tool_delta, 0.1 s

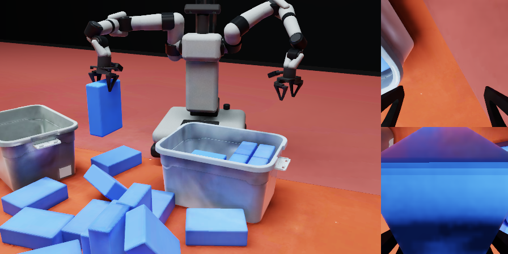R -374 391 1557, -9 98 -15, 89 1 -45, 67. L 450 459 1676, 0 100 0, 76 0 65, 89. Base. Camera 875, 0 34 94, 100 0 0

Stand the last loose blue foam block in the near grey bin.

R511524490498500489459 L500500500500500500499 B500500500
